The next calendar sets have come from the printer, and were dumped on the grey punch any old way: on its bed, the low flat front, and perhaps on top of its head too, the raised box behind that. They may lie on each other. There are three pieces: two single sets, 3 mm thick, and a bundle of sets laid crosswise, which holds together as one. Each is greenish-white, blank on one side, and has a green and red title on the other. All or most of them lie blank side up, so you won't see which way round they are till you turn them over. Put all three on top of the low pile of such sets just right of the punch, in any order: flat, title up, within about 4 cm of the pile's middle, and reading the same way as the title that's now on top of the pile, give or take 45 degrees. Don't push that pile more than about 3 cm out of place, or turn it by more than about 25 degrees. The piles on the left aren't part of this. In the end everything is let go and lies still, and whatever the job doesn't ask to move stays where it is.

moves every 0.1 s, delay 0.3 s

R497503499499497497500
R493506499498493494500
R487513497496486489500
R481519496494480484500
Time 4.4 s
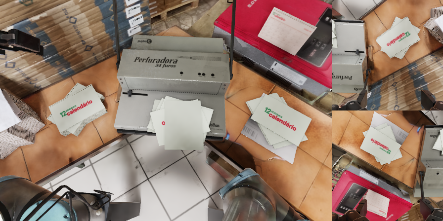C565 R596586319505587549400501509088 L413589332501589545400499505088

R472527494490469475500
R465534493488459468500
R459540492486451462492
R456544491485445458492
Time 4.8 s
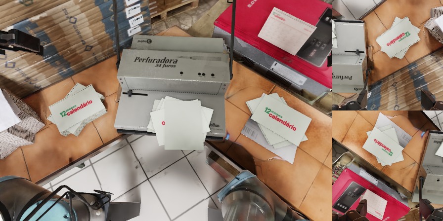C565 R592590318508588546401511496088 L413589332501589545400499505088

R453546491484442457486
R452547491484440456486
R450548491483440456487
R449549491483439456488
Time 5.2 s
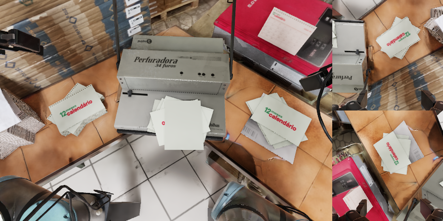C565 R581601316520589540424540449080 L413589332501589545400499505088

R447551489482439456487
R445553488481439457488
R444554485481439457488
R443555483480439457488
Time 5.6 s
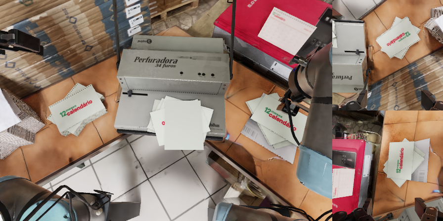C565 R571611314531586541469549419067 L413589332501589545400499505088

R442554480480439456488
R442553478480439456488
R441552476481439455487
R441551474481440455488
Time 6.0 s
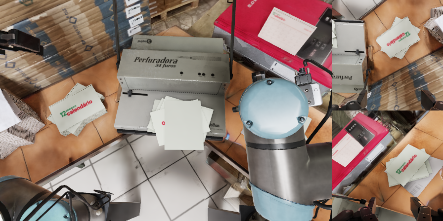C565 R555626310540580546538531413055 L413589332501589545400499505088

R441549472482440454487
R441548471482441453488
R440547470483441452493
R439546469483442451493
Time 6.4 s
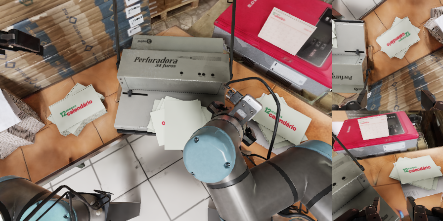C565 R543637306542573553578501437043 L413589332501589545400499505088

R438546468484443450500
R437547467485443449500
R436549466486444448500
R436551466487445447500
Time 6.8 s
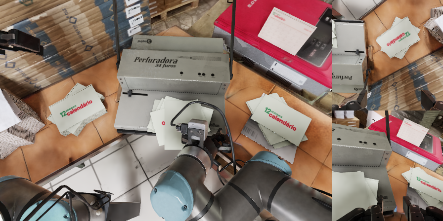C565 R528648299541565564590460483036 L413589332501589545400499505088

R439554468489448448500
R443556470490450450500
R457551481493460459500
R469545491495469467500
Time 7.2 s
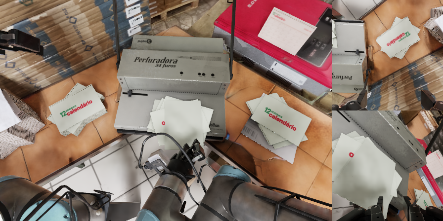C565 R512660291535557575562426527036 L413589332501589545400499505088

R482531497497480478500
R491520500499488487500
R495511500500494493500
R498505500500497497500
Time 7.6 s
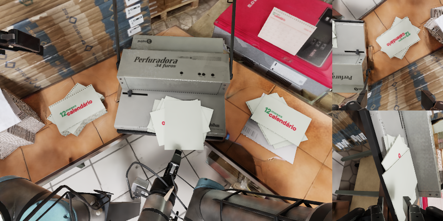C565 R502672287527551582522414546036 L413589332501589545400499505088

R499503500
hold
hold
hold
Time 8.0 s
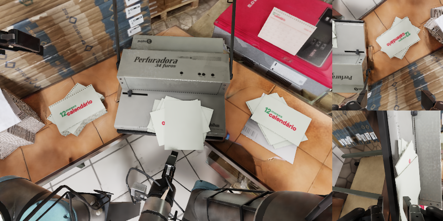C565 R501674287526550583515413548036 L413589332501589545400499505088

hold
hold
hold
R503500508
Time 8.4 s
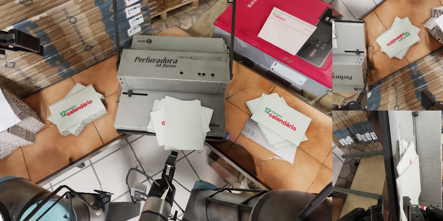C565 R501675287525550583515413548036 L413589332501589545400499505088

R505500515
R507501523
R508501528
R508501526500500500484
R507501523500500500484
R505497516500500500468
R503492511500500500469
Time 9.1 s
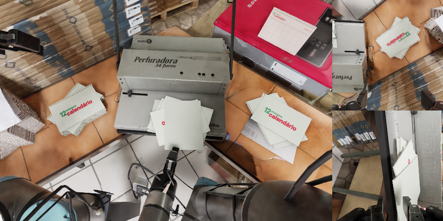C565 R502675293525550583515413548036 L413589332501589545400499505088

R502484507500500500479
R501477504500500500480
R501472503500500500490
R501469503500500500492
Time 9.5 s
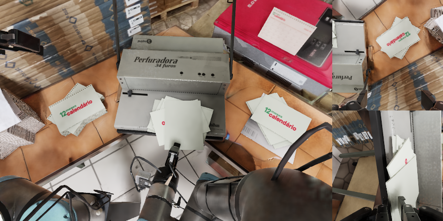C565 R504674297525550583515413548010 L413589332501589545400499505088

R501467504500500500493
R501467506500500500495
R501466507
R501466508
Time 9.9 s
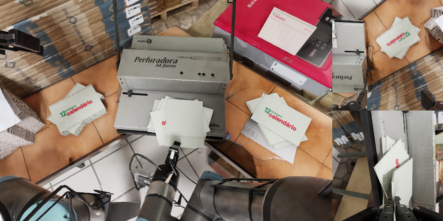C565 R504667297525550583515413548003 L413589332501589545400499505088

R502467509
R502467510
R503467511
R503468511
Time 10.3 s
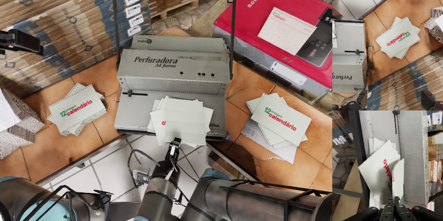C565 R504659299526550583514413548003 L413589332501589545400499505088

R502462509
R501457507
R511450506496503502497
R522445506492507504497
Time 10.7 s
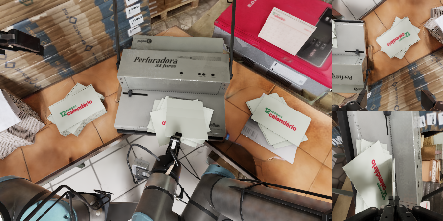C565 R505650301526550583514413548003 L413589332501589545400499505088

R548452512484514509497
R571460517477521513497
R591468519472527520497
R602474519468531525497
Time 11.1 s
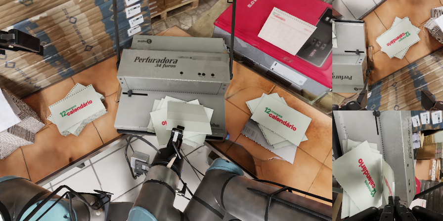C565 R508640303527554580518416551003 L413589332501589545400499505088

R608478518466535531497
R609480518464537536497
R607487517463538542497
R605493517462539547497
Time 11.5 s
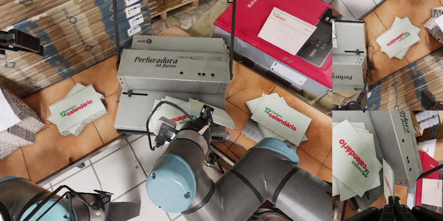C565 R534633309532579552548439563003 L413589332501589545400499505088

R599497515465538552497
R595500514468536556497
R583498512476532554497
R572495511482529551497
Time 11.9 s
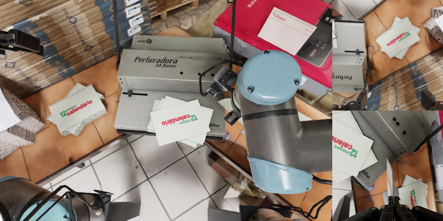C565 R557632313515597518578477558003 L413589332501589545400499505088

R555493509490523541497
R542493507494517531497
R527494505498511520497
R516496504499507511497
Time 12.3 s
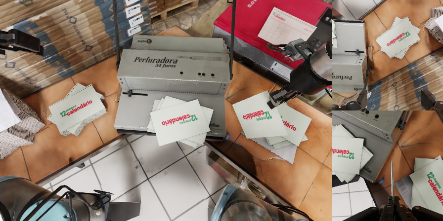C565 R576632315474596499590525535003 L413589332501589545400499505088

R509497502500504506497
R505498502500502503497
R503498501
R502499501
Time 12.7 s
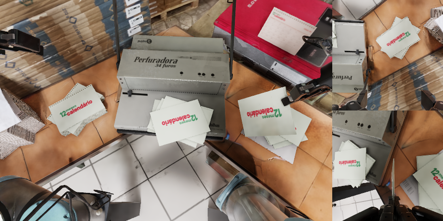C565 R582631316458591500588541526003 L413589332501589545400499505088

hold
hold
hold
hold
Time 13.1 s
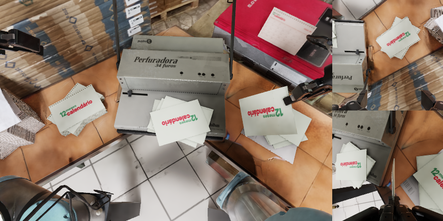C565 R583631316457590500587542525003 L413589332501589545400499505088

hold
R500500501498504498497
R500500503497508496497
R500499506493518492497
R500498508490527488497
R501498512487541484497
R501497514485552481497
R502496516486562479497
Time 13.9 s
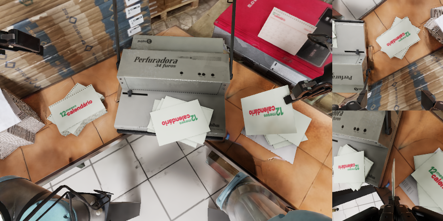C565 R583630318462593501592537511003 L413589332501589545400499505088

R502495517488568478497
R503494517491573478497
R503494516494575478497
R504495515497578478497
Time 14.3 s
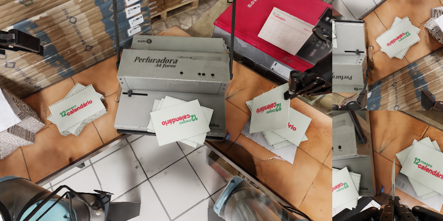C565 R584630321479598503591520464003 L413589332501589545400499505088

R505496514500580478497
R506498513503582478497
R507500512506584478497
R508502510510585477497
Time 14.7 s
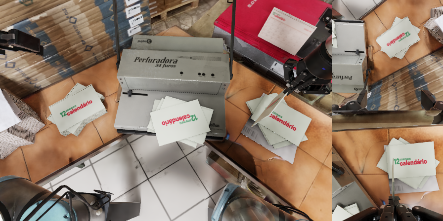C565 R585628324496600504564506424003 L413589332501589545400499505088

R508504510513586477497
R508506508517587476497
R508509507520587475497
R509512505524587472497
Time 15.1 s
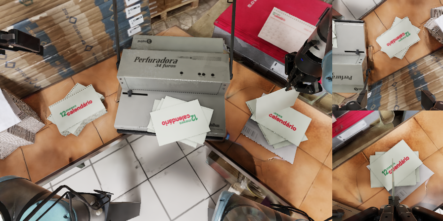C565 R586628327517598504504503400003 L413589332501589545400499505088

R509516503527587470497
R512519501531585465497
R514523499534583461497
R517526498539579455497
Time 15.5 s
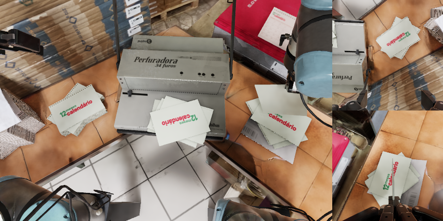C565 R588630328533594500456516412003 L413589332501589545400499505088

R519529498543575450497
R519536499544565449497
R518542501545556448497
R514547502537542456497
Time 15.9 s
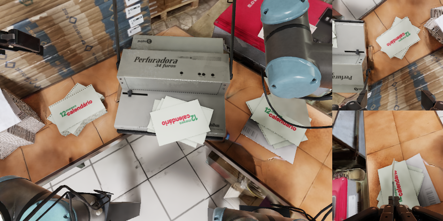C565 R591634327553584493425543450003 L413589332501589545400499505088

R510550502530530465497
R506551502522519475497
R503549501513510485497
R501546500507505492497
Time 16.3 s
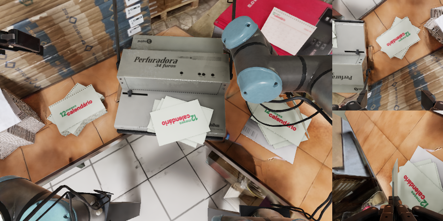C565 R594643327575565487434575494003 L413589332501589545400499505088

R500544499503502496497
R498541499
R496539499
R493536500
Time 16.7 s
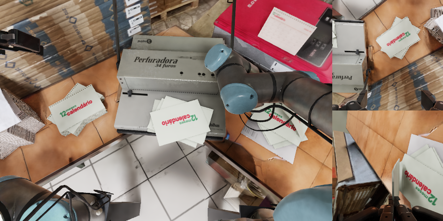C565 R595656328581557487444582508003 L413589332501589545400499505088

R492534500500500501497
R490533501
R490533500
R489533500500500502514
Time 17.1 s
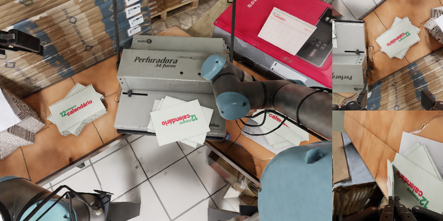C565 R594663328582556487445583509003 L413589332501589545400499505088

R489533500
R489533500501500502510
R489533501501500502510
R489531501500500501504
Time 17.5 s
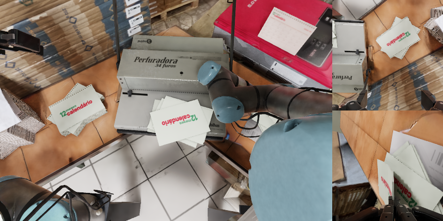C565 R592671328581557487443582509003 L413589332501589545400499505088

R490530501
R492523500500500501506
R495515500500500501506
R497509500
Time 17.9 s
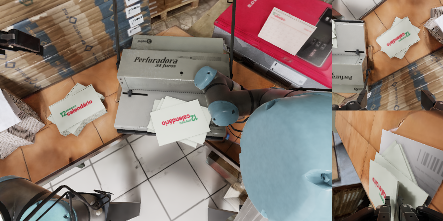C565 R589680329580558487442581509016 L413589332501589545400499505088

R498504500
R499502499
hold
hold
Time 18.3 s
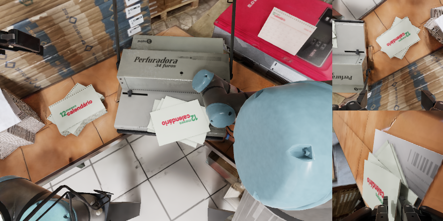C565 R588682329580559487442581509020 L413589332501589545400499505088

hold
R493500501501500505500
R486499502502500510500
R479497503502500514500
R475496504503500517500
R474484502505501515500
